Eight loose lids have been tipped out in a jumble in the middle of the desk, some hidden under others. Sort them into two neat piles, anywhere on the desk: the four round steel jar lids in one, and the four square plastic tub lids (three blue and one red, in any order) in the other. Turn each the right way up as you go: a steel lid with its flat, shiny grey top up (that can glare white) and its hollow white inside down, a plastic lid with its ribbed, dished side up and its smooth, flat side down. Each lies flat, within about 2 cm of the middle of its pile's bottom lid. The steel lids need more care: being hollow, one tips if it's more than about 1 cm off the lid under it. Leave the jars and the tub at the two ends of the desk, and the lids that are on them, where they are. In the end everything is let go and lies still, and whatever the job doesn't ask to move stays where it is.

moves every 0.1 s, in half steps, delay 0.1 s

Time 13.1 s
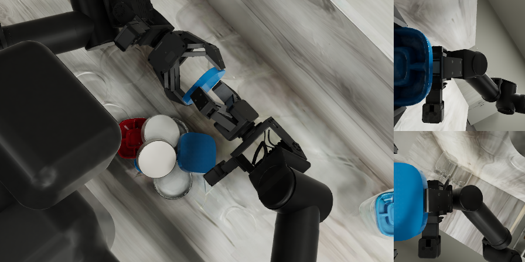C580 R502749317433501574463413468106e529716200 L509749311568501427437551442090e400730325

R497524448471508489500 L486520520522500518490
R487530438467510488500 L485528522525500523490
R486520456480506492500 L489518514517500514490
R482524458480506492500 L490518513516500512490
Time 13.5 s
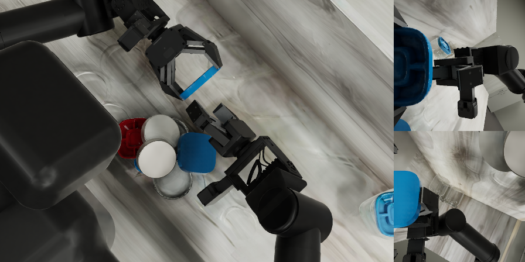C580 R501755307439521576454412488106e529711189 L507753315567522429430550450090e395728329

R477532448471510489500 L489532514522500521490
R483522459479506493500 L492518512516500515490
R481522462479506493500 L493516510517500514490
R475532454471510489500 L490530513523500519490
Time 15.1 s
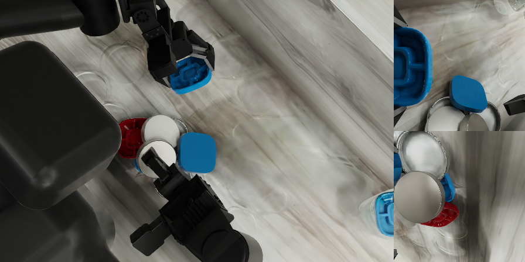C580 R484779280468580552438441553106e520709175 L500775325540580457409531472089e394725335

R485510505484504496500 L497530511525502523490
R494500506 L497532511526500522490
L499534510526500522490
L499530507525502521490
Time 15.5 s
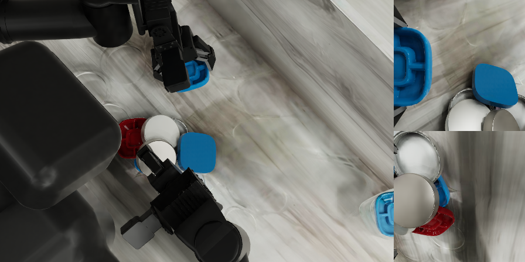C580 R482781280472585545438448559106e518713178 L498783329523594476404517477089e400726336

L502518504516502512490
L501516501512500511490
L499518507513500512490
L501514501510502510490
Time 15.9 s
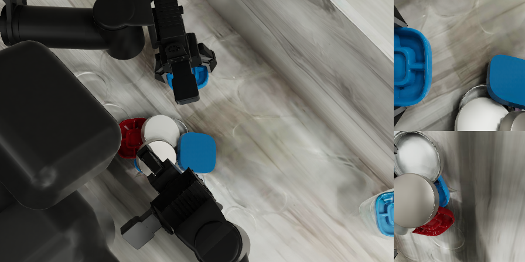C580 R482781280472585545438448559106e518713178 L498787330514598485403510479089e405726335

L502512504509500508490
L500510503509500508490
L501510501513500510490
L501512501516500512490e530496506
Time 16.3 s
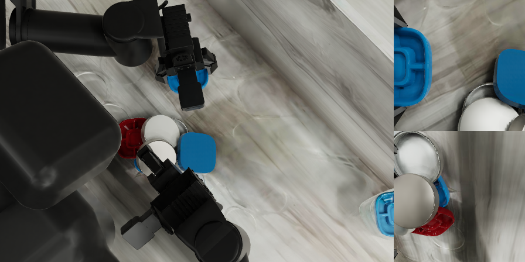C580 R482781280472585545438448559106e518713178 L497790331507600493402505480089e408727335

L503510497513500512490e533494509
L504502501509502505490
L504498501
hold
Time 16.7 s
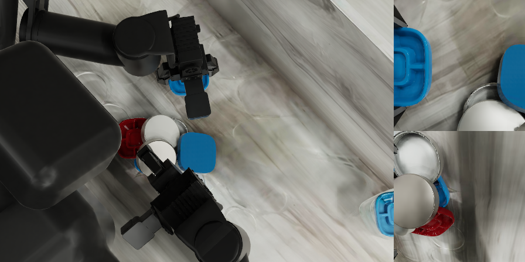C580 R482781280472585545438448559106e518714179 L497792330500600500402500481089e413726335

hold
R490522513493496504500 L501528501
R484542523485492507500 L503556503
R488526524490494504500 L499542499
R492518520 L496530496
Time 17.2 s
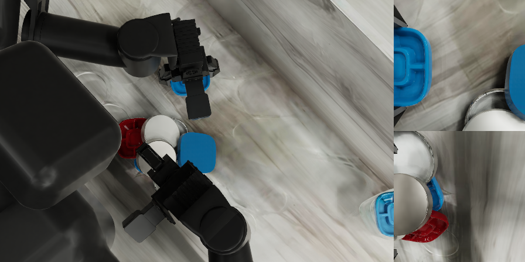C580 R481786282468587538438451561106e517717184 L498798331501600500402501481089e414726335

R486524514 L500534497
R483522512 L497530497
R488514510 L498518496
R493506507501500501468 L500508497501500501518
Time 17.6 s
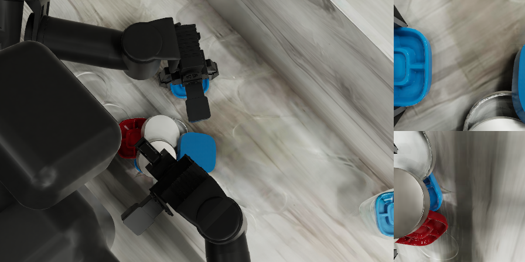C580 R479790284468587537437451561106e515720188 L498803331501600500402501481089e415727333

R496500504501500501468 L500504497501500501518
R496500502501500501476 L500502497500500500514
R496500502500500500490 L500500500500500500505
R496500502500500500490
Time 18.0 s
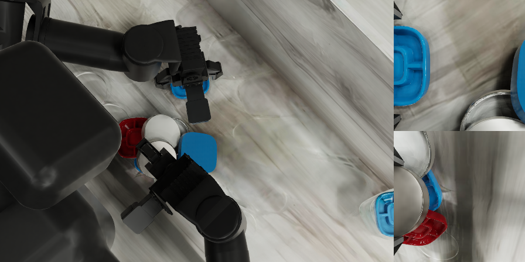C580 R479791285468587538438451561086e515720188 L498804331500600501402500481106e415727333

R496500502501500501490
hold
R505470491 L500468500
R514440483 L499436499
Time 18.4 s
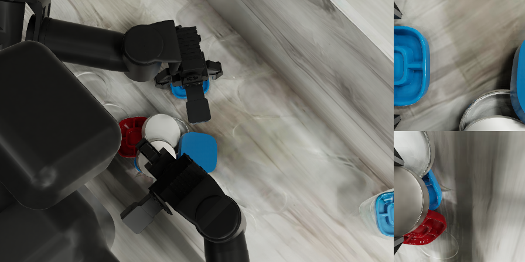C580 R478790285467587538438450560086e515720188 L497803330500600501402500481107e415727333

R515456490 L504454501
R507488498 L504486504e500492514
Le502494513
hold
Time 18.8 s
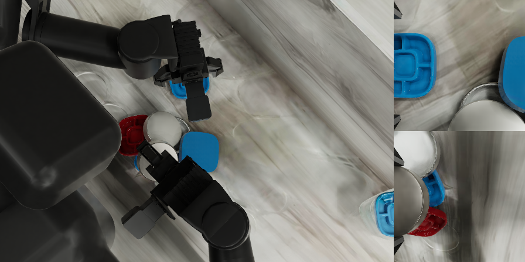C580 R480784283467587538438450560086e517718185 L498796330500600500402500481107e414726335

hold
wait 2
R519490515494500494490 L497490500493500493500
R538482530490502490490 L496480502487502485500
R551484548490502490490 L489478506485502483500
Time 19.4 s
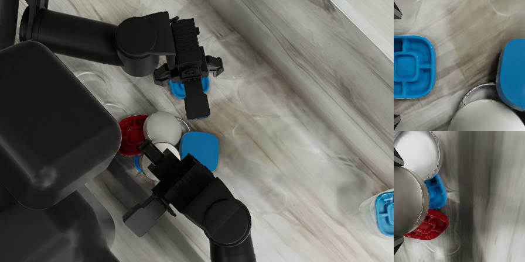C580 R482783284470589535437454563086e518719188 L498794330504600497402503481107e412725337

R556494551490500490490 L485478505485502483500
R559496554491500489490 L485476507485502483500
R538496536494500492490 L486486506490500490500
R536498534493500493490 L486488506491500489500
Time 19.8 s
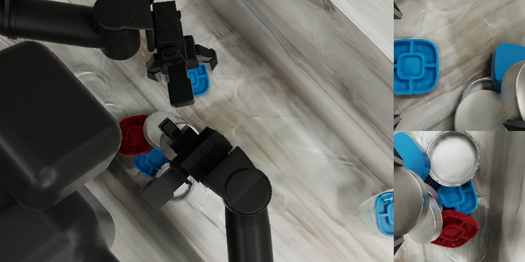C580 R493782293477593528435464567086e521721200 L496789331516598487403513482107e402723340

R545504540488500492490 L486482500487504485500
R558502552488502489490 L480480509485502483500
R536500534493500493490 L487488507490500490500
R536502534494500494490 L485488507491502492500
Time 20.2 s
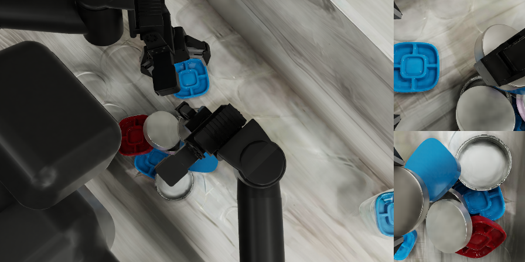C580 R502782300483596521434473570086e524722211 L494786332526594478404522482107e395721342

R546508538490500490490 L486480503487504485500
R555506550488502489490 L482480510485502483500
R533502535493500493490 L485490507491500492500
R535506533493500493490 L485490507491500492500
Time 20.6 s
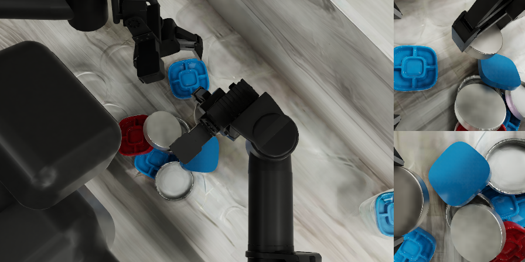C580 R511784307489598514433482572086e526720222 L492782332535588469407530482107e388718344

R546516538490500490490 L486480503487502485500
R556516548488500489490 L480480509485502483500
R535508533493500493490 L485492507491500492500
R522512523491500492490 L480488509487502488500
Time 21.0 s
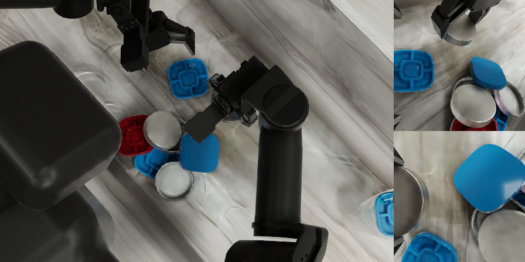C580 R520787314495600507433491574086e527717234 L490777333543581460410538480107e383715346

R522526518486500489490 L479470505478504477500
R512516514490500493490 L471472519478502477500
R504502507 L469472515477502475500
L471472513477502475500
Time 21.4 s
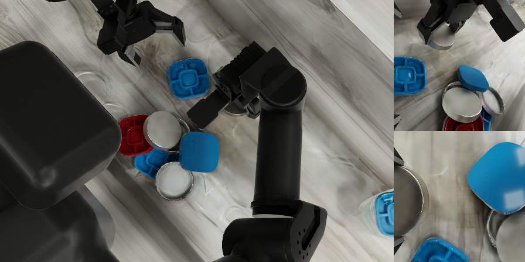C580 R524791317500600500433500574086e527715242 L486769334556562446418552475107e378712347

Re511490500 L471472513477504475500
Re514490500 L473470513477504475500
R504498498 L476470516477502475500
L481468515478502474500
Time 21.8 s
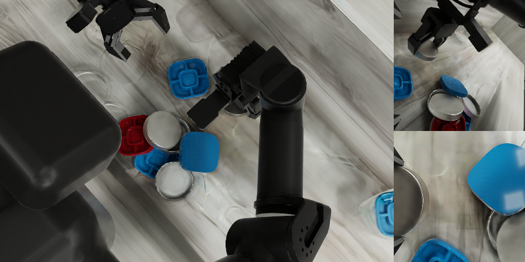C580 R524790317500600500433500574086e528714242 L480762335564539434429562468107e378712348

L482472513480502478500
L489484509486502486500
L492488506490502488500
L493484504488502486500
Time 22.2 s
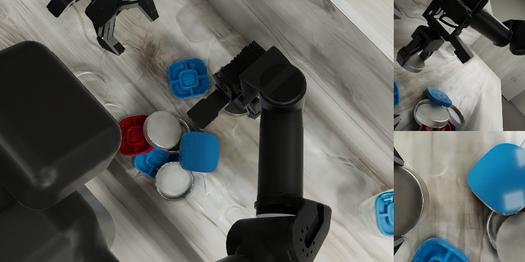C580 R524790317500600500433500574086e528714242 L477757337567524430436567462107e382714347

L493486504488502489500
Re511490500 L494490503491502492500
Re511490500 L494492503494500492500
R506500500 L497496500
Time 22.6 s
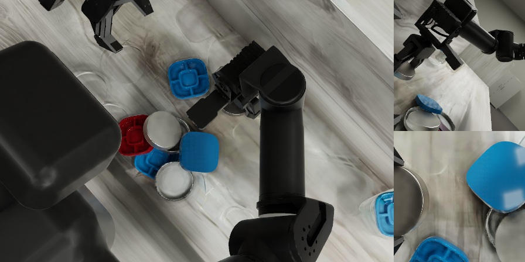C580 R523790317500600500433500574085e529713242 L475754338568513428442569457107e386715347

L497494500493502493500
L494490503487502488500
L497494503488502486500
L500498500494502492500
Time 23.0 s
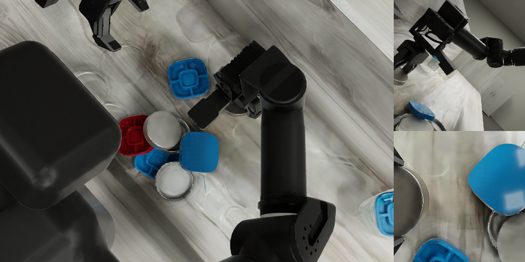C580 R524790317500600500433500574085e529712242 L474751338568501427448571452107e391717347

L504502498
hold
hold
hold
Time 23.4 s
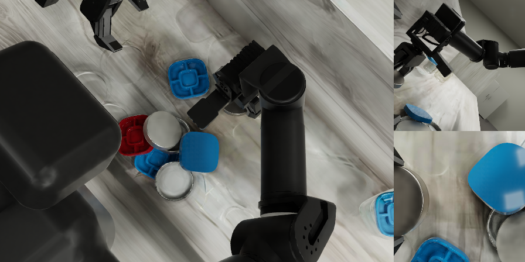C580 R524790317500600500433500574085e529712242 L474751338568500426448571452107e394718347

hold
R500530500
R500558500
R496556496
R494542497
R497528500
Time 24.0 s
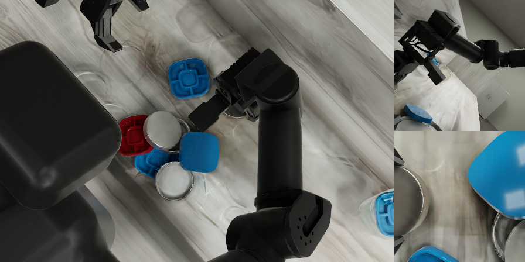C580 R524801317500600500433500575085e527713245 L474751338568500426448571452107e394718347

R497516500
R497506503500498500521
R496500502500498500521
R496498502500498500517
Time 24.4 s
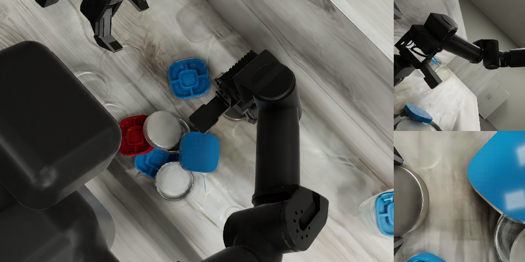C580 R524803317500600500433500574095e527713246 L474751338568500426448571452107e394718347

R497500500500500500505
hold
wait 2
R499482501
R499466501
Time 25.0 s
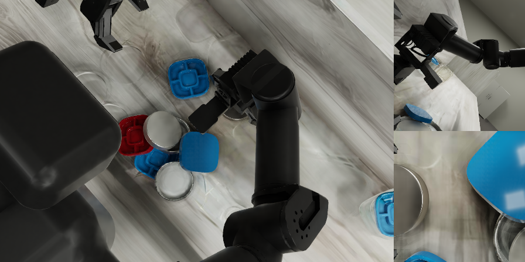C580 R523802317500600499433501574106e527713245 L474751338568500426448571452107e394718347

R500462497499508504500
R498466490497518509500e518498475
R491464475496526513500e516506454
R486462456495530514500
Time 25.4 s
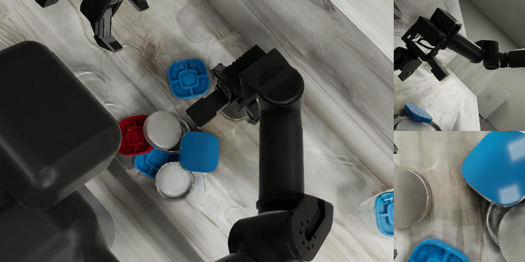C580 R522793315494600498442499581106e529714239 L474751338568500426448571452107e394718347

R476468450495534517500
R473474444493532519500
R472480443493532519500
R473484441493534516500
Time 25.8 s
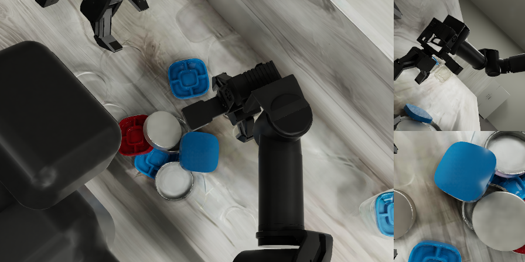C580 R518787306483598496460496592106e529717227 L474751338568500426448571452107e394718347

R469490440493532516500
R469494446495528517500e500502434
R481498462495520511500e507494455
R488502469496514507500
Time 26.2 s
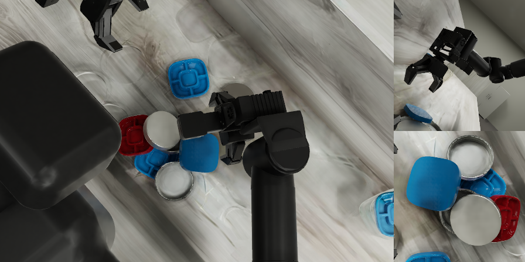C580 R512785296471596497482497598106e527719214 L474751338568500426448571452107e394718347

R481504474497514509500
R484506474496516507500
R487504479497512506500
R491502483499510504500e505492480
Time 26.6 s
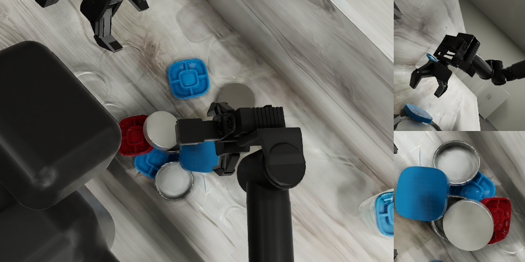C580 R508786290465594498492499600106e527719208 L474751338568500426448571452107e394718347

R495502487499508504500e511490486
R497506492499508504500
R494508494497512506500
R493510493496512507500
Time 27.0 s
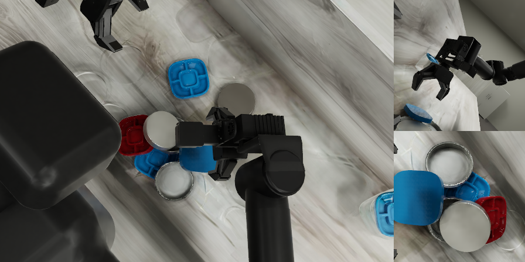C580 R507787288462592499500500600106e527719205 L474751338568500426448571452107e394718347

R494510494497514506500
R497508497499510504500
R497502497
hold
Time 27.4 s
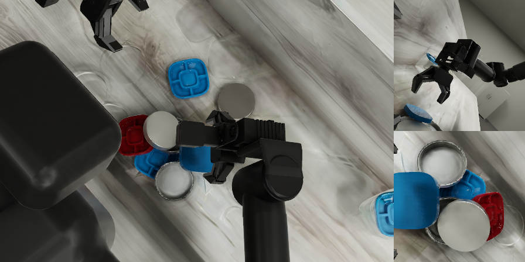C580 R506788288459591501505502600106e525720204 L474751338568500426448571452107e394718347

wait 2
R492526500503502497500
R480550501506502494500
R479538493
R482526496
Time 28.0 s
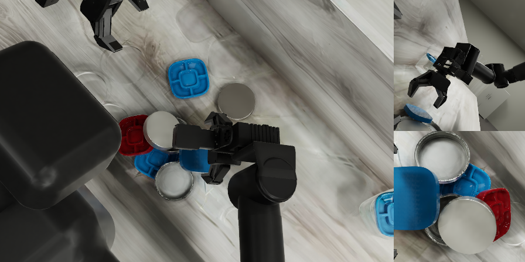C580 R504793288461592504507499600106e524720203 L474751338568500426448571452107e394718347

R487528502
R484526502
R487520499
R492510500500500500468
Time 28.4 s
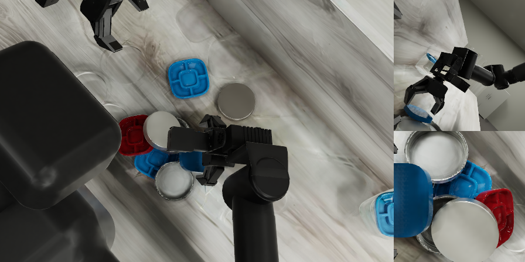C580 R502798288461592504507499600106e522722204 L474751338568500426448571452107e394718347

R496504499500500500468
R497502500500500500476
R499502501500500500487
R499500501500500500487
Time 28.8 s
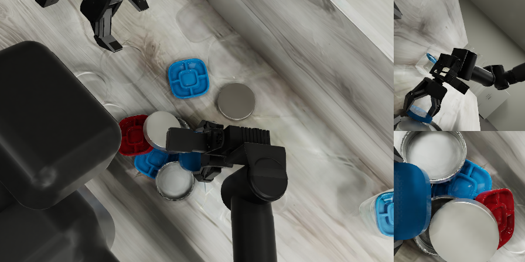C580 R502799288461592504507499600088e522722204 L474751338568500426448571452107e394718347

R499500501500500500487
R506470500
R516440498
R516454501
R511484503
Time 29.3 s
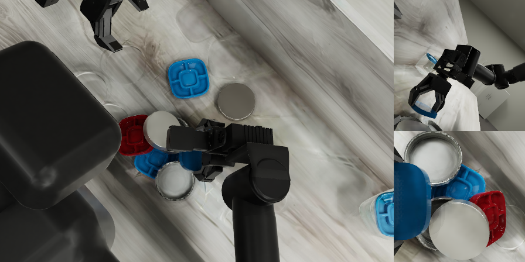C580 R503792288461592504507499600089e523721203 L474751338568500426448571452107e394718347

R504498498
hold
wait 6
R500492503508496500490
R500484506518492498490
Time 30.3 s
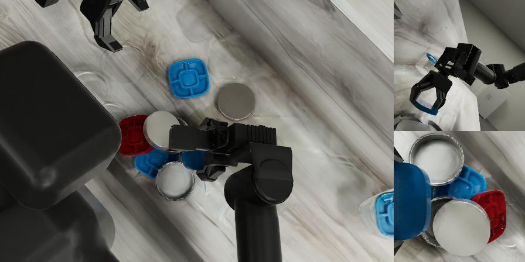C580 R503791288461592504506498600089e524720202 L474751338568500426448571452107e394718347

R500476511528490496490
R499472513534488496490
R500470514535486498490
R500472517535486498490
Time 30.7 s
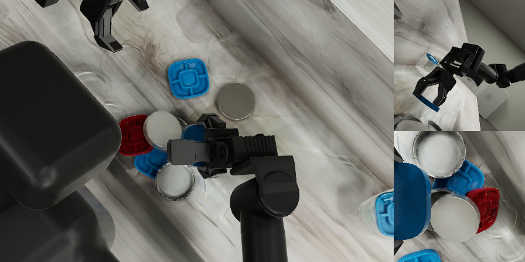C580 R503785291461589524497473596089e526717196 L474751338568500426448571452107e394718347

R502472518534486496490 Le497510486
R500472517534486496490 Le497512483
R501472520534488496490
R501472520534488496490
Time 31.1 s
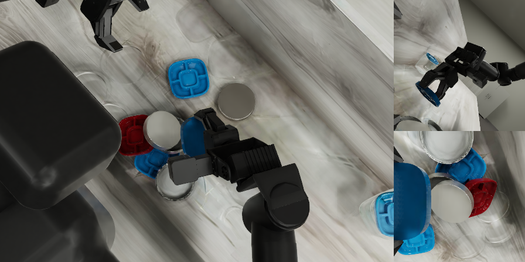C580 R503779296460582541488451587089e528714192 L474751338568500426448571452107e394719345

R499472518535486498490
R502472518534486496490
R503474520534488496490
R502472521535488498490 Le498512482
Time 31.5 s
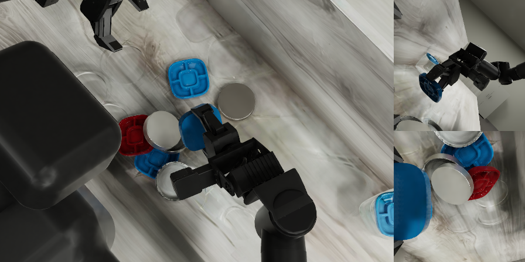C580 R502773300457570557478431569089e529712190 L474751338568500426448571452107e394719345

R503474520534488496490 Le497514480
R505474521534488496490
R502472521534486496490
R502472521534486496490
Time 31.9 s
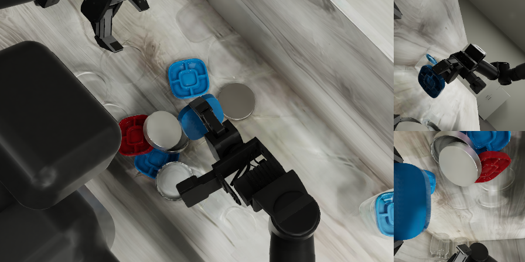C580 R502767305452554569471416546089e530711190 L475751338568499427449571452107e393721343

R502470524537488496490 L508500494499502504500
R501472525535488498490 L518498487493500507500e491514475
R499474521532488498490 L536496471492500509500e493520466
R499474521530488498490 L551494458490500507500
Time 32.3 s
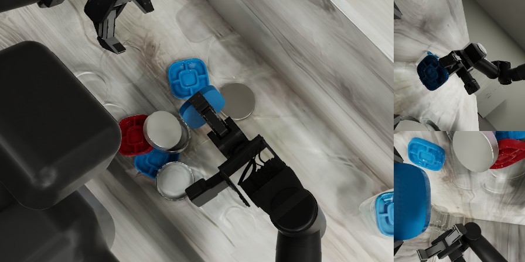C580 R503760309446536576466408519089e531711192 L478752336567501426445567451107e393722341

R499482516521492498490 L543490466493500504500
R499482516521492498490 L542490468492500506500
R496480516527490498490 L549492463490500507500
R498482517521492498490 L542492465492500506500
